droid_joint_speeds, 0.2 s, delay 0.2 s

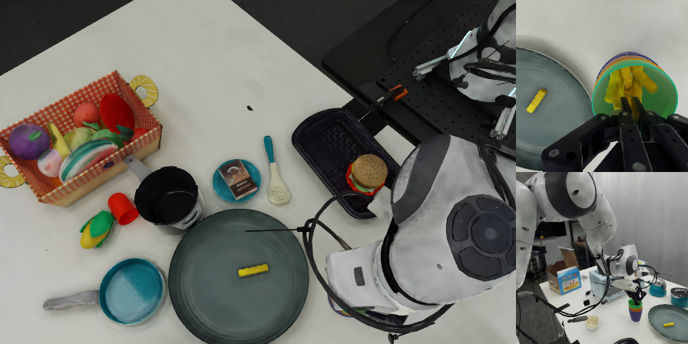R joints 15 24 0 -120 -14 149 16, 582 138 96, 9 -10 -99, -17 98 -11, 9. Camera 764 124 756, -30 -34 -89, -76 65 1

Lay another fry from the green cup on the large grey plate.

[-0.01, -0.01, 0.01, -0.01, 0.02, 0.00, 0.01, 1.00]
